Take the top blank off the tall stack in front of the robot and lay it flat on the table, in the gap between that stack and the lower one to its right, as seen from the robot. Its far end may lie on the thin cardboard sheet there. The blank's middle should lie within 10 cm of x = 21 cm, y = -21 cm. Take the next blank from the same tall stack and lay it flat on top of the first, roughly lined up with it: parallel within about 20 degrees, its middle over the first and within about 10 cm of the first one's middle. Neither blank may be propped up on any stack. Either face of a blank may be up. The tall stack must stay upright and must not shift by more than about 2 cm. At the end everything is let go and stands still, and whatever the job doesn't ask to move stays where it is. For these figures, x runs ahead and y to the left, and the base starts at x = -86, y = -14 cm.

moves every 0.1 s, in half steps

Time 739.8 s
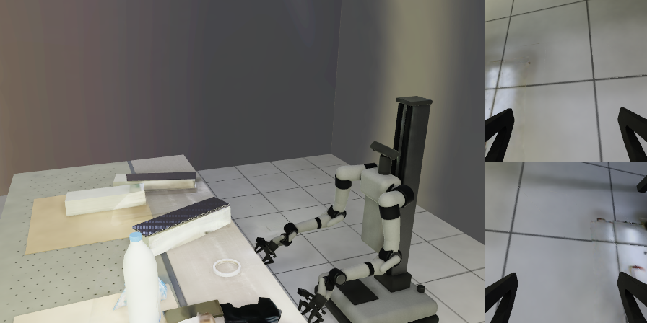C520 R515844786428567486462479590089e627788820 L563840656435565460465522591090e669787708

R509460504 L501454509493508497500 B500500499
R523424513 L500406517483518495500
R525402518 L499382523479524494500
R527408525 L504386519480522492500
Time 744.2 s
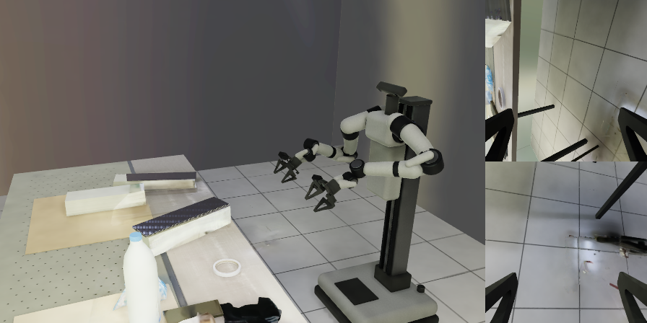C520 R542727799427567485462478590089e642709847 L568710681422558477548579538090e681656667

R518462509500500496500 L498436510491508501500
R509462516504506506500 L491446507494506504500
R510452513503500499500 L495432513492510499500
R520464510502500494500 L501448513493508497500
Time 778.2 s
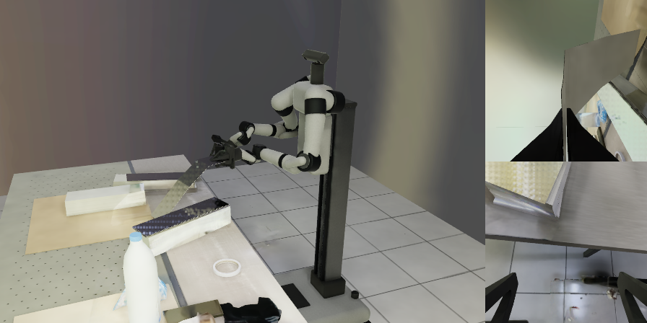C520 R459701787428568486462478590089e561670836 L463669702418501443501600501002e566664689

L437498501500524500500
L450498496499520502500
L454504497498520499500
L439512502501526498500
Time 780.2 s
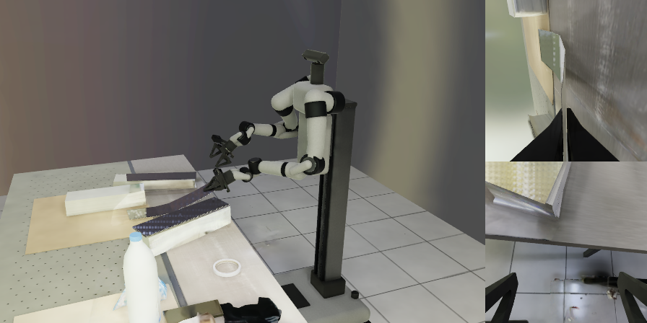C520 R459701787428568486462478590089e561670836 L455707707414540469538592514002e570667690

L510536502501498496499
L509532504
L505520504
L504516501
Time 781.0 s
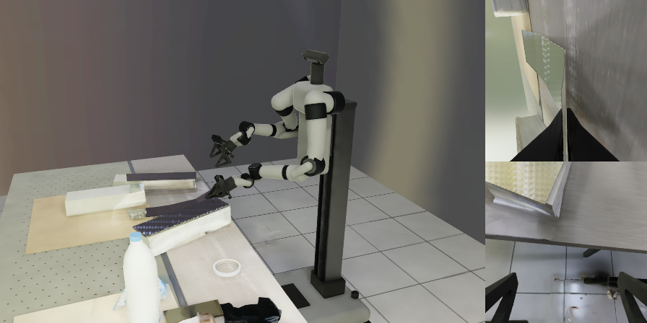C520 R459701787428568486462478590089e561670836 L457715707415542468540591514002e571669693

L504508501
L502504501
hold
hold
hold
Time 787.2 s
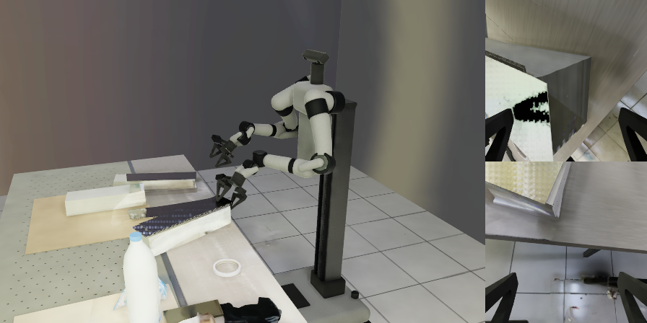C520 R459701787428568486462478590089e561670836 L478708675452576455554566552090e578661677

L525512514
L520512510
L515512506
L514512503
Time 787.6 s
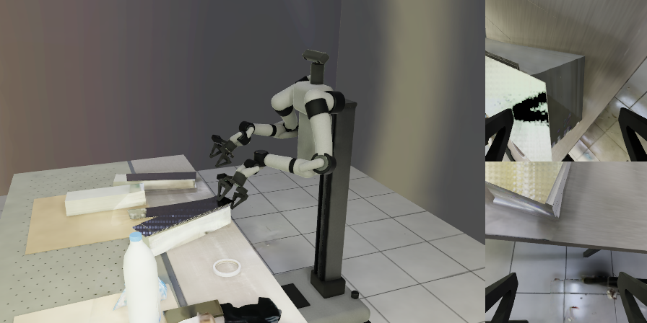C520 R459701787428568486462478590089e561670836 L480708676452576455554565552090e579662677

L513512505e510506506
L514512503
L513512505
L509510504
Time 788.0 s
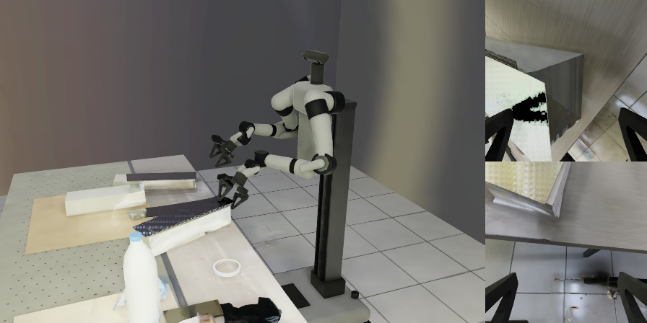C520 R459701787428568486462478590089e561670836 L480708676452575455554566552091e580662678

L509510506
L507510505
L501492498493500506460
L495474491485500516460
L495468491482500519460
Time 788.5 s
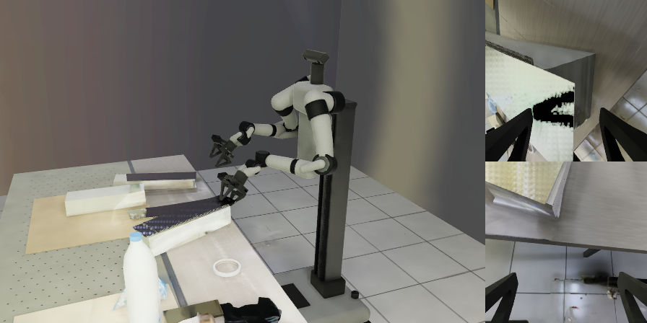C520 R459701787428568486462478590089e561670836 L480705675448569451550572548049e581663678

L494468489482500519460
L492468488483500515460
L489470489486500514475
L492482493493500508489e511514517
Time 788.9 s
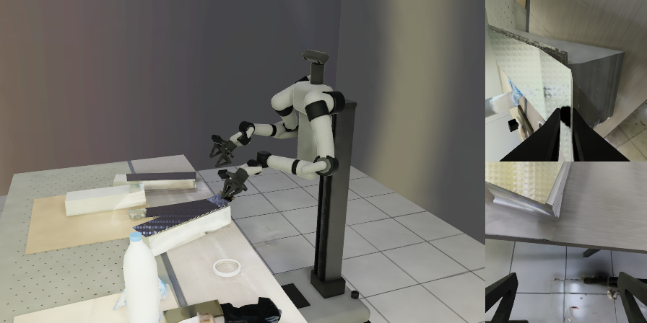C520 R459701787428568486462478590089e561670836 L478700674442559445542581541009e582664679

L497488497494500504492e512516518
L498454499493500506494
L494414498489500511495
L482386491481502521500
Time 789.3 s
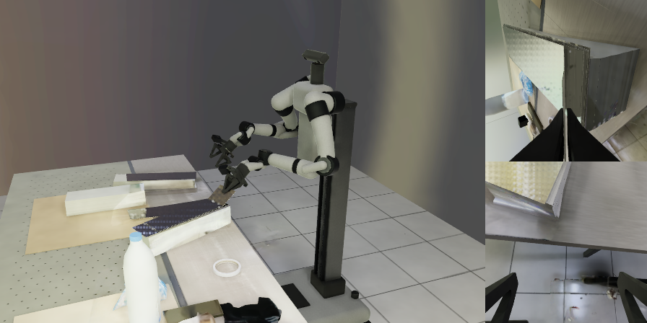C520 R459701787428568486462478590089e561670836 L478692674439554442539584537002e582664679

L469374481471502530500
L464370477468502533500e491498501
L464374482470502533500e494508510
L465380486472502534499
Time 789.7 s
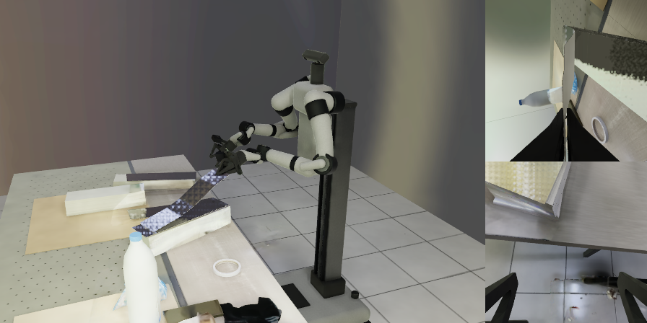C520 R459701787428568486462478590089e561670836 L472671670430530435523595520002e580662678

L467386491472504534499
L466380487470502533499
L469378486470502533499
L480412492480502524499e486502508
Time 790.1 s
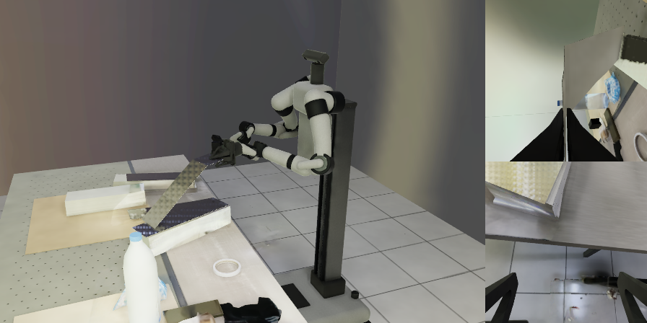C520 R459701787428568486462478590089e561670836 L466653668425506434505600504002e578663678

L491454494490500513499e495504507
L499478502495500507499
L499478502494500504499
L499478502494500504499
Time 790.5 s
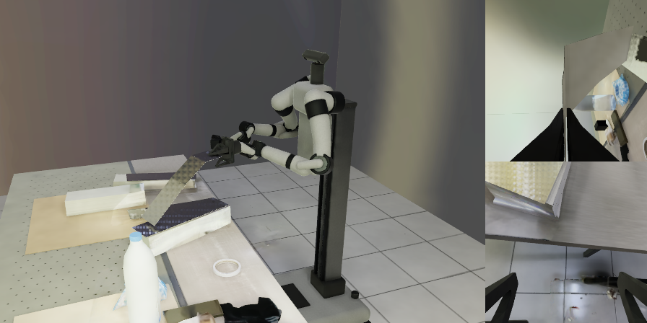C520 R459701787428568486462478590089e561670836 L465651668425503434502600502002e577663679

L499478502496500505499
L500484500
L500488500
L500490500
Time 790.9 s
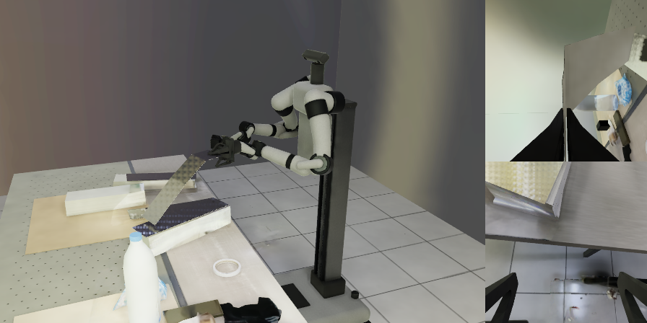C520 R459701787428568486462478590089e561670836 L465650668425502434502600501002e577663679

L500492500
L500496500
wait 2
L483496526500506500499
L467496551500514500499
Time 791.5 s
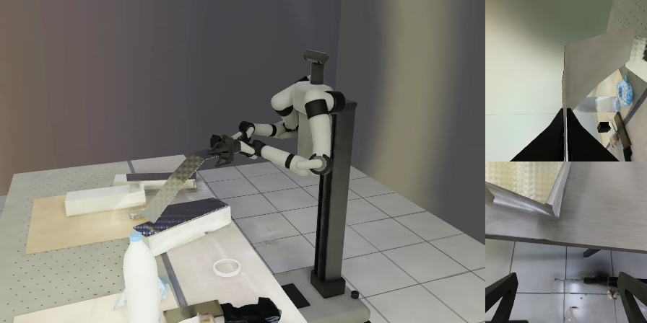C520 R459701787428568486462478590089e561670836 L465649669425501434501600501002e577663679

L458496569499520502499
L475496542499512502499
L476502540501510498499
L467502551501514498499
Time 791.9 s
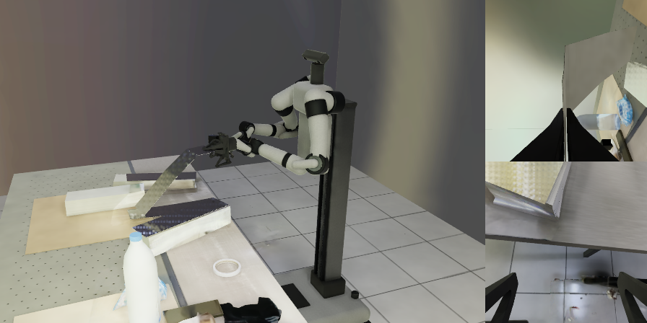C520 R459701787428568486462478590089e561670836 L459649679419500442501600500002e573664682

L458502569502520501499
L473498541502512501499
L476504540501510498499
L467512551501514498500
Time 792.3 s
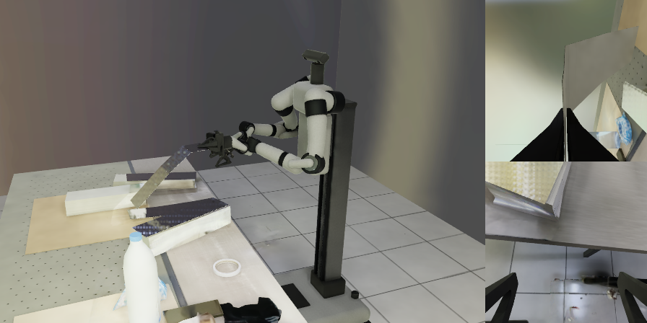C520 R459701787428568486462478590089e561670836 L452649688413500450501600500002e570664685

L460516570503518499499
L475506542502512501499
L482526529503508497500
L483550528502508494499
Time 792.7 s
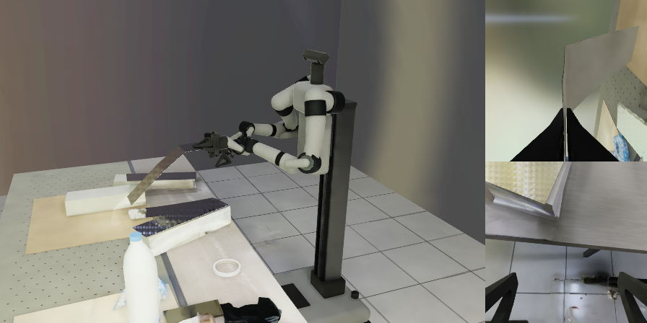C520 R459701787428568486462478590089e561670836 L446653699409502460502600501002e566666689

L481564533503508493499
L492572520504504491499
L502574507506502490499
L506578500506500490499
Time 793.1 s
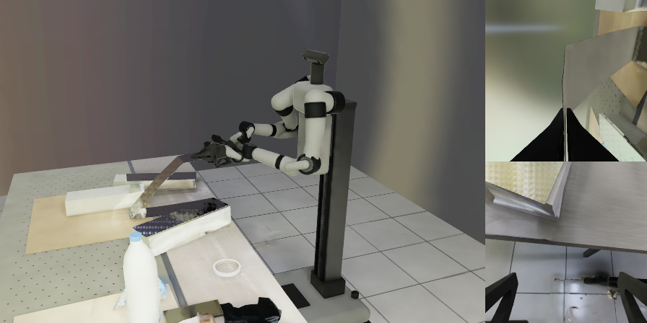C520 R459701787428568486462478590089e561670836 L444667703408508463507600503002e567668693

L505550498503498493499
L511552504504500489500
L519560507508500484499
L522576509511500478499
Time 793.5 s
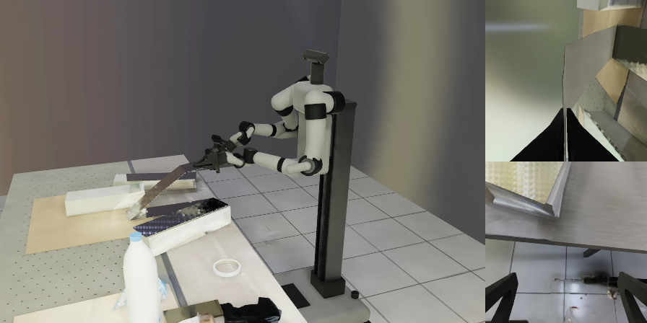C520 R459701787428568486462478590089e561670836 L446675703408513462513599505002e569670695

L517558507507500483499
L519554505507500483499
L527566508509500478499
L532578511510500474499
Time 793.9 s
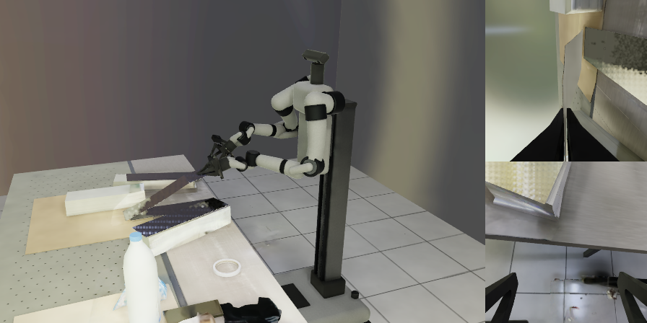C520 R459701787428568486462478590089e561670836 L450688706411528465526596510002e571671695

L531582508508498480499
L526580504507498483499
L524580505506498485499e508504507
L514548503505498493499
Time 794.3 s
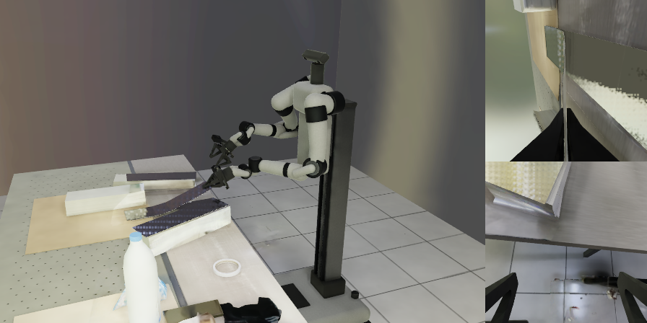C520 R459701787428568486462478590089e561670836 L455703706415539465537592514002e574672697

L509536504503498497499
L509534506503500497499
L509538504
L509534499
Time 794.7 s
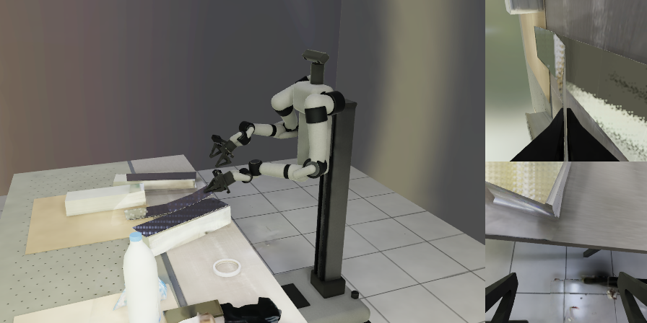C520 R459701787428568486462478590089e561670836 L455708708415540466537592515002e574673698

L507528498501498496499
L506522502
L506518502
L506520500
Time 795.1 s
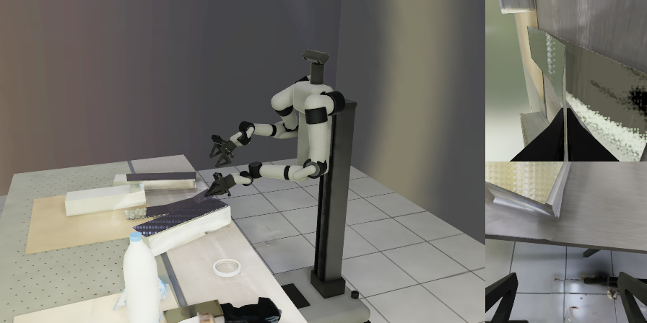C520 R459701787428568486462478590089e561670836 L456713708415541466538591515002e574674700

L506520500
L504518500501500496499
L504512500
L503508499
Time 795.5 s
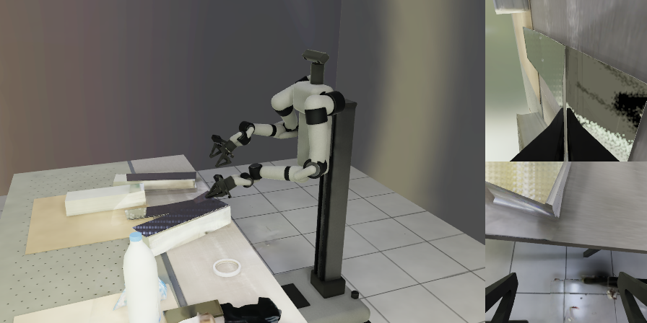C520 R459701787428568486462478590089e561670836 L457715708416542466539591515002e575674700

L503506499
L503506499
L503506499
L503506499
L503504499
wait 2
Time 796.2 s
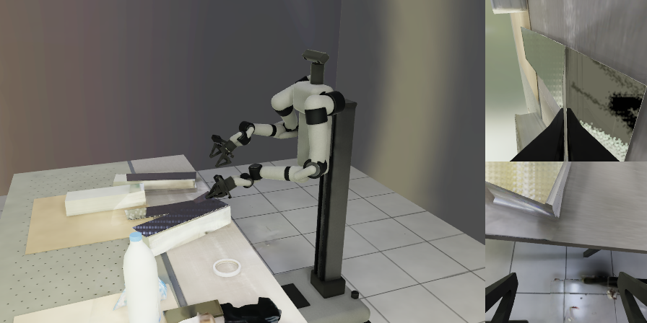C520 R459701787428568486462478590089e561670836 L457715708416542466539591516002e575674700

L501494498500498500540
L500488500500498500540
L517482507500500500540
L534478513500500500540
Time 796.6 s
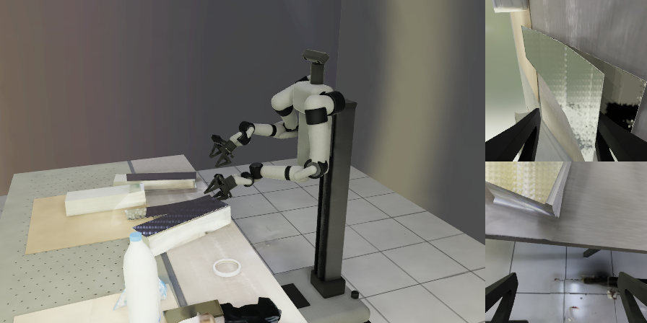C520 R459701787428568486462478590089e561670836 L458713709416542466539591516051e576674699

L552472520500500500540
L561478520499500497532
L552480516499500497516
L547450512499500497505
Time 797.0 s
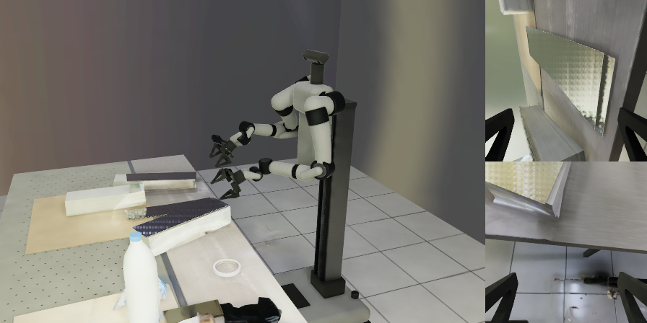C520 R459701787428568486462478590089e561670836 L469709713416543466540590517089e582674695

L546416514
L525434508
L504472491
L502500490
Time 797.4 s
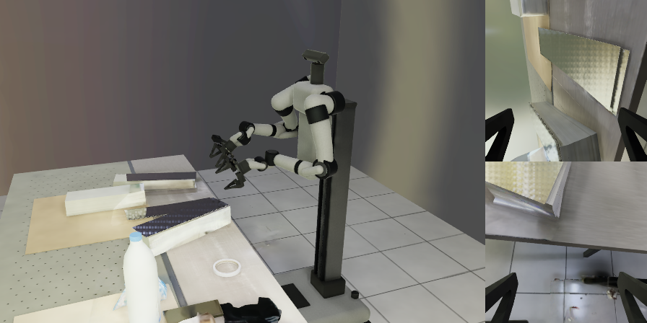C520 R459701787428568486462478590089e561670836 L473698716416543468539590517090e583671691

L505502493
L502500494
hold
hold
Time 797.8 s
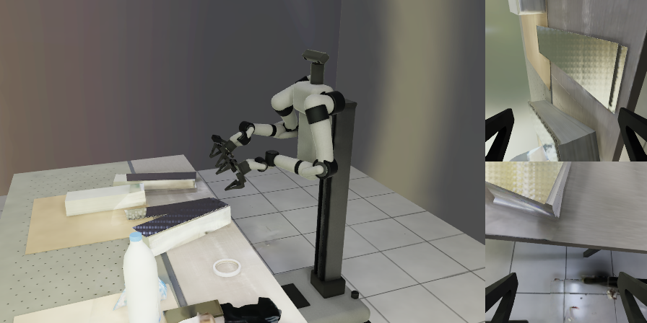C520 R459701787428568486462478590089e561670836 L473699715416543467540590516090e583671691

hold
hold
hold
hold
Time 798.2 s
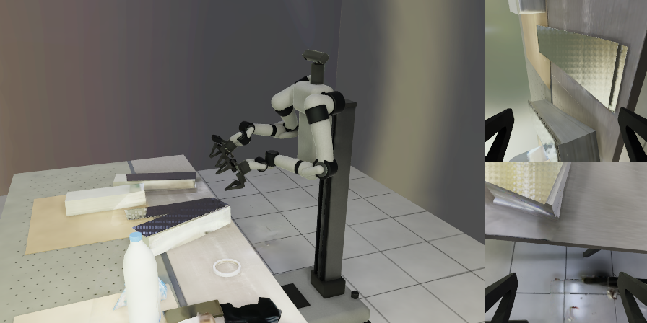C520 R459701787428568486462478590089e561670836 L473699715416543467540590516090e583671691

hold
hold
hold
hold
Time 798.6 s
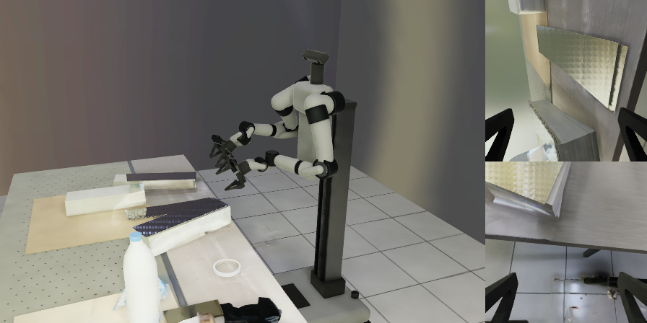C520 R459701787428568486462478590089e561670836 L473699715416543467540590516090e583671691

hold
hold
hold
hold
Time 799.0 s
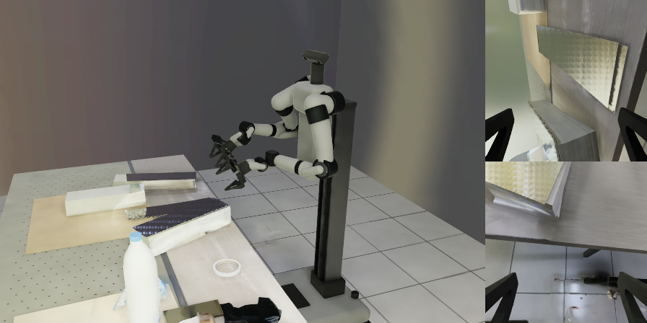C520 R459701787428568486462478590089e561670836 L473699715416543467540590516090e583671691

done
